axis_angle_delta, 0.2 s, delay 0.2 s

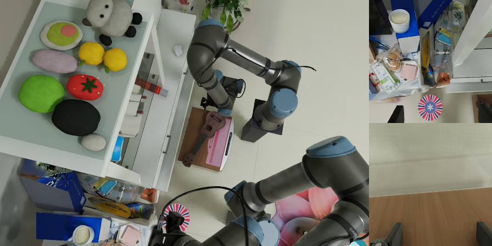R 277 -341 91, -12 34 -93, -99 3 14, 88. L 377 329 803, 46 -3 -89, -3 -100 2, 87. Camera 331 201 1658, 6 -26 -96, -97 -23 0

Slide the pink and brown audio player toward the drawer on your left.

right position: -0.1 2.4 0.0; rotation: 0.95 0.13 0.27 0.2
